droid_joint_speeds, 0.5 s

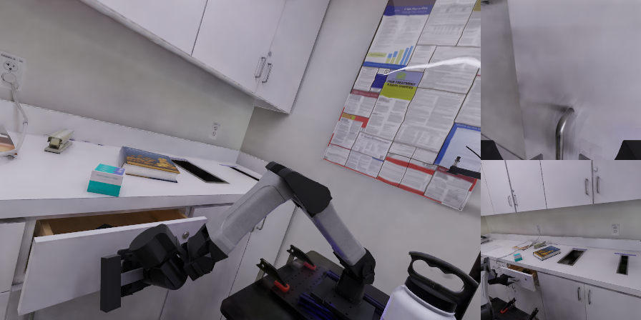R joints 57 148 91 11 48 -53, 412 351 -129, 88 -3 -48, 48 1 88, 40. Camera -37 708 259, 59 -80 -12, -74 -59 31

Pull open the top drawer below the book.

[0.00, 0.00, 0.00, 0.00, 0.00, 0.00, 0.48]
